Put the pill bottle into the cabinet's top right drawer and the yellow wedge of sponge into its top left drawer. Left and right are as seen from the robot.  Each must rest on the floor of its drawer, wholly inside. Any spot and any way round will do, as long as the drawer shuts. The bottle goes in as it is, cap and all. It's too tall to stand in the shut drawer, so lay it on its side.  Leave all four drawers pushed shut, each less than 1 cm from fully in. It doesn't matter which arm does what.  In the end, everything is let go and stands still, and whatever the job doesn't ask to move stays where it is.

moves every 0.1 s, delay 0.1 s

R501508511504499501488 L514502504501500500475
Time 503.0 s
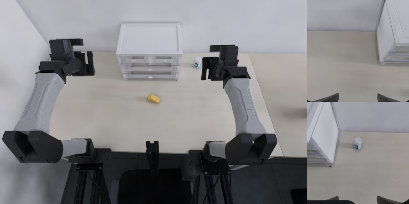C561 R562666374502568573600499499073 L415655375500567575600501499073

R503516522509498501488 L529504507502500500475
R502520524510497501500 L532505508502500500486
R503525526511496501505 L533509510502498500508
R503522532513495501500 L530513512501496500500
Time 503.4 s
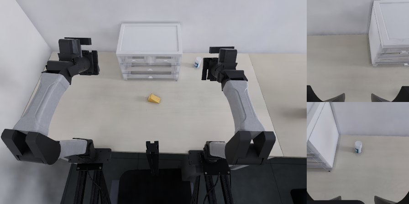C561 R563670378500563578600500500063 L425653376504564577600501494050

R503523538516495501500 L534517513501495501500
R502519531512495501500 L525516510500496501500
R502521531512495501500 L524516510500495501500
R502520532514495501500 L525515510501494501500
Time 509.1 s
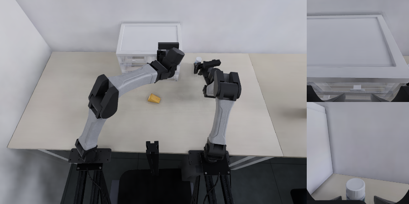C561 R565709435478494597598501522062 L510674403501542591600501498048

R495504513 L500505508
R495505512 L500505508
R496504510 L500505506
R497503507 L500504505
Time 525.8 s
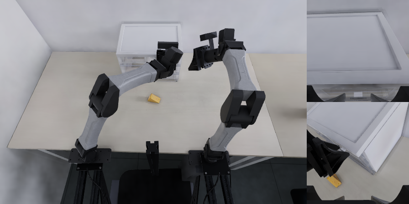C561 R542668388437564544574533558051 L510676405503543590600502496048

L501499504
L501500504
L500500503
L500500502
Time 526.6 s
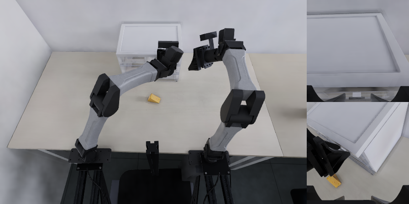C561 R542668388437564544574533558051 L510675406503543590600502495048

R500500500500500500505 L499496490
R500500500500500500505 L498491479
L487487471
L474481464
L475474469
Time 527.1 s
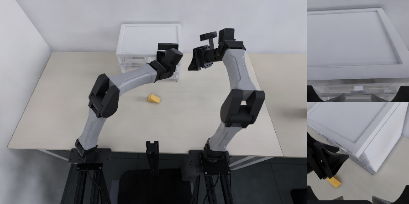C561 R542668388437564544574533558055 L508678402503546589600504495048

R491507497502497500500 L469469481504498497500
R483514493505493500500 L463474490504498496500
R478519490506491500500 L458484492503498498500
R469520485508488501500 L455488498502498498500
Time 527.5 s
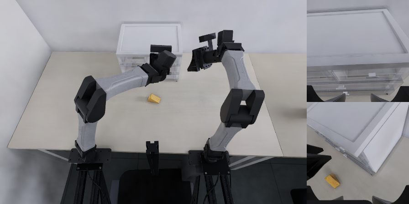C561 R540672388436564543573533559055 L499673396503545589600504495048

R464513486513486501500 L456488501503499497500
R464509487516486502500 L460487500503501497500
R464510488517485502500 L462487500504502496500
R464512489517485502500 L463487501504503496500
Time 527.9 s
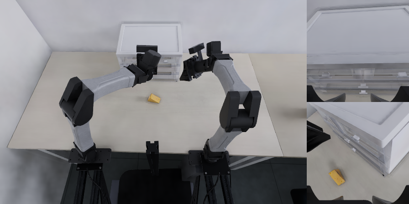C561 R530681382431561537565531569055 L484673397499547589600505498048

R465513490517485502500 L465488501504503496500
R464514489517485503500 L468489501504503497500
R464513489517485503500 L472489501504503497500
R466512489517486503500 L475490499504503497500
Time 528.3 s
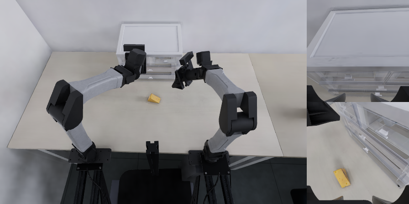C561 R520690378425557533554524581055 L471673398500546589600504498048

R465511489518486503500 L485490497504503498500
R468510489517487503500 L494490496503502498500
R471507490516488503500 L501490495503502498500
R476503493514490503500 L502491495503502498500
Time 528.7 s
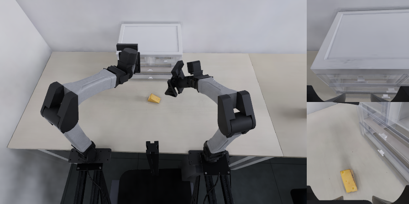C561 R510698373420552528542516589055 L465673399501545589600503498048

R480502495512491503500 L501491495503502498500
R483503494510493503500 L501491495503501498500
R486506493508493502500 L501492495502501498500
R488508491505494501500 L501495496
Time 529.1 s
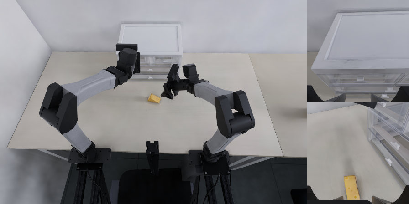C561 R504699372416548527535507593055 L465671399502544590600502497048

R489508491504495501500 L501499498
R490509491503495501500 L501502498
R491511490502495500500 L500503499
R491512490502495500500 L500503499
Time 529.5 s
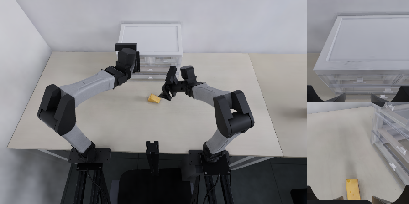C561 R502700372415545526531503595055 L465670398503543590600501496048

R493510490501496500500 L500503499
R495509490501497500500 L500502499
R497507492 L500502500
R498506492
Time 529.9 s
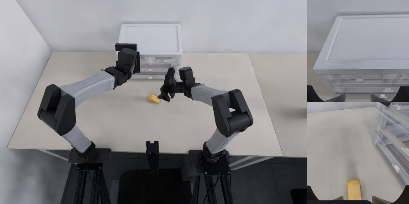C561 R500701371414545526529502596055 L465670398503543590600501496048

R498506492
R499506491
R499505492
R499502495
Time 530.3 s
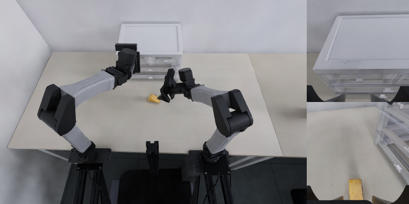C561 R500702370414545525528502596055 L465670398503543590600501496048

hold
hold
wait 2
R490508503500498500500 L501505508
R483515505500497500500 L501508514
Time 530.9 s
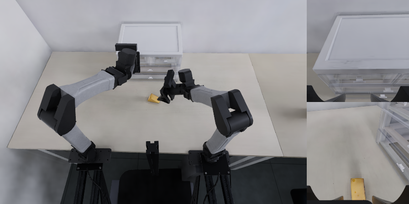C561 R499703369414545524527502596055 L465670398503543590600501496048

R479519507500497500500 L502509517
R481517509500498500500 L503505518
R484509513502499501500 L503496518503499499500
R485503517503500501500 L504491518505499498500
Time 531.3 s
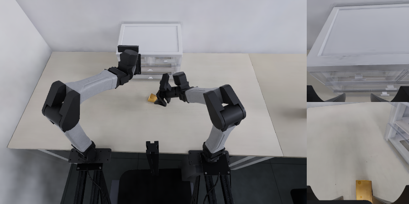C561 R494710367413546518522504597055 L466676400503547588600503495048

R487501516503501501500 L504490518505500498500
R490501513 L502491515505500498500
R492502511 L501493514504500499500
R493504512500502500500 L502493514504500499500
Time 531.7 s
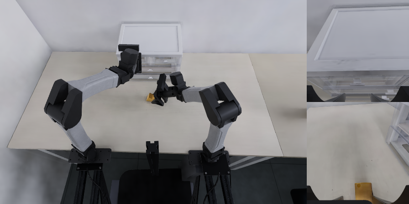C561 R491711369412545517520502598055 L466676402503546589600502496048

R493505512 L502494514503500499500
R493505512500502500500 L502494515
R493505511 L501493515503499499500
R495502511 L501493513503499499500
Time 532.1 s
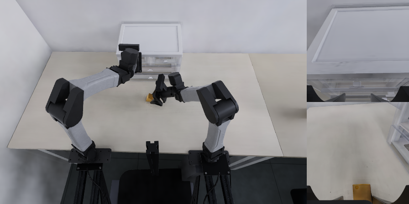C561 R489713370412545516519502598055 L467677403503546589600502496048

R496500510 L501493510503500500500
R498499510 L501493509503500500500
R498499510 L501492509503500499500
R498499510 L501492509503500499500
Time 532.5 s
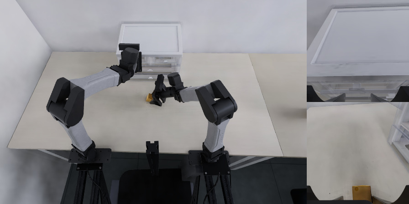C561 R488714370412544516518502598055 L467677404503546589600502496048

R499499510 L501493508503500499500
R499500508 L500495506
R500501505 L500498503
R501502502
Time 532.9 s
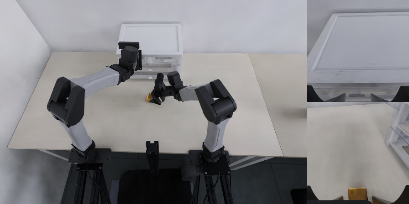C561 R487713372412544517520502598055 L467675406503543590600501496048

hold
hold
hold
hold
R500500500500499500460 L500500500500499500460
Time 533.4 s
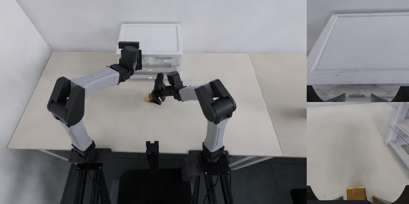C561 R488714372412545518521502598055 L467675407504543590600501495048

R500500500500499500460 L500500500500499500460
R500500499500499500460 L500500500500499500466
R500500498500499500476 L502500499500500500475
R500501498500499500477 L502500499500500500475
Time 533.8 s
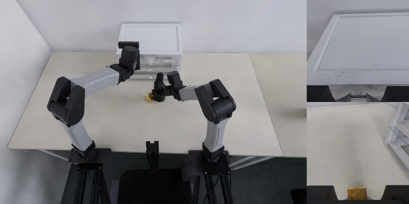C561 R487714373412545518521502598024 L466675407502543590600502496026

R501501498500499500477 L502500499500500500475
R501501498
R500501498
R500501498
R500501498
R500501498
R500501498
hold
R501501498
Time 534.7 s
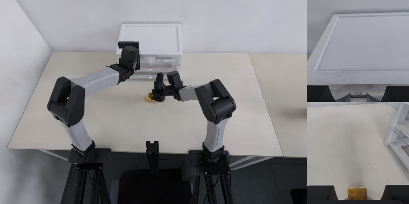C561 R487713373412544518520501598023 L466675407502543590600502496026

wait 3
R503489499 L500500493
R506477498 L499500487
R509462498 L499500479
R511448501 L498500472
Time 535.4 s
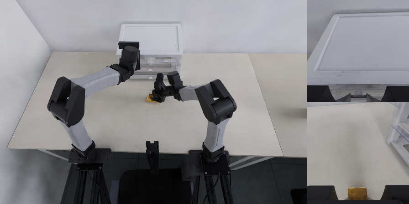C561 R488713371413546516520504598023 L467675406502543590600502497026

R510445506503501502490 L497501471
R510443507504500502490 L496500469
R512447503 L496500468
R514450500 L496500466
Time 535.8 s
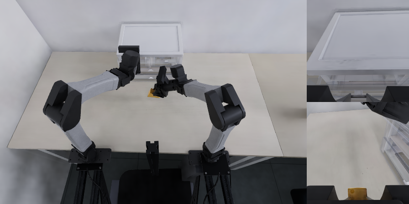C561 R491700372412545517520503598023 L467675400502542591600502497026

R515447500501499501490 L496500465
R514445500 L495500464
R513445499501499502490 L495500464
R511445498 L495499464
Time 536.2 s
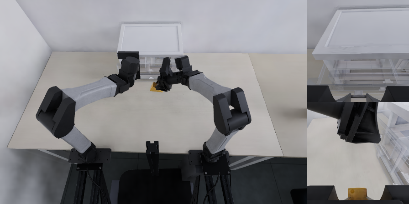C561 R495686374412544516520503598023 L467675391501542591600502498026

R510445498501498502490 L495499465
R508445498 L495499466
R502445500501498502490 L494499466
R495447500501498502490 L494499466
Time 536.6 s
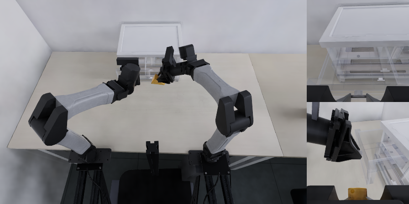C561 R497672375411543516519503598023 L467675382501542591600502498026

R491452500 L494499467
R481464503498498501490 L494498470
R471475505496498501490 L494498472
R465482506495498500490 L494498475
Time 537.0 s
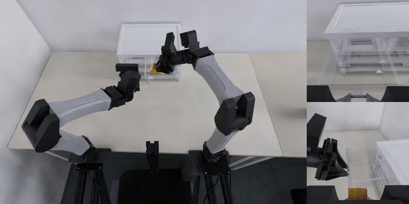C561 R494655378409540516516498599022 L467675374501543590600502498026

R463488509495499500490 L494498481
R463489513497500500490 L494498488
R464491516 L494498493
R463496517499502499490 L494498494
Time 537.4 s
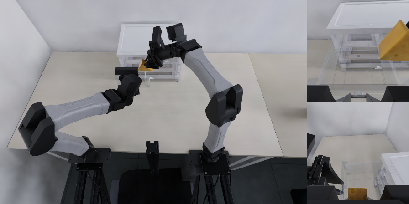C561 R480652380408539509510502599022 L467675370501543590600502498026

R465498517 L494498494
R469499516500503499490 L495498494
R476500513500503499490 L495498495
R482499511500503499490 L497498498
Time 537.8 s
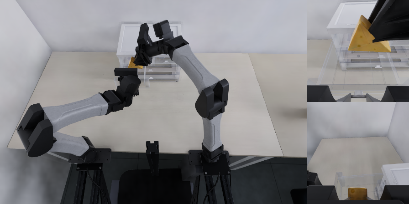C561 R468652384408539507508502600022 L466675368502543590600502497026

R485498510500503499490 L498498500
R487498509500503500490 L499498501
R488499508500503500490 L499498501
R490499506500503499490 L499498501
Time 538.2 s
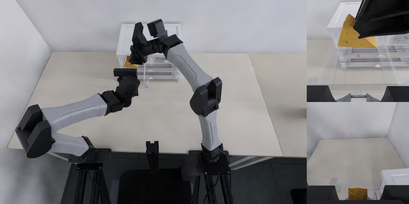C561 R464653387408539507508503600022 L465675368502543590600502497026

R490498508501503500490 L500498501
R490497507501503500490 L500498501
R490498506 L501498501
R491497506 L501498501
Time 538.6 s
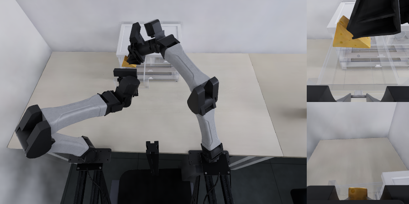C561 R461654388408539506508503600022 L465675368502543590600502497026

R494498505 L501498501
R497497505 L500498501
R498496505 L501498501
R498496505 L501498501
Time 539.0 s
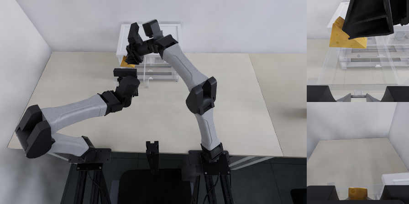C561 R459654388408539506508503600022 L465675368502543590600502497026

R499496504 L501498501
R499498503 L500498501
R499499502 L501498501
L501498501
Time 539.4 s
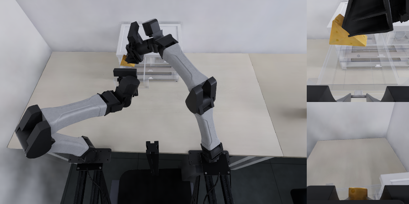C561 R459654389409539509510502599022 L465675368502543590600502497026

L500498501
L500498501
L500498501
L501498500
L500498501
R502510499500499497490
R504520499500498494490
R505531499499498491490
